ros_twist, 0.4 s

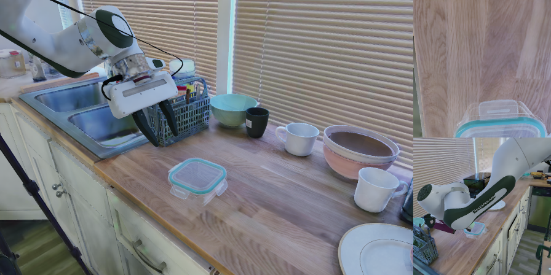R 542 53 138, 3 -53 -85, 100 5 1, 67. Camera 134 -432 465, 68 56 -47, 64 -77 1

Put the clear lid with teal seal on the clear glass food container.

twist: {linear: {x: 0.000, y: 0.000, z: -0.003}, angular: {x: 0.00, y: 0.00, z: 0.00}}
gripper: {position: 0.068}
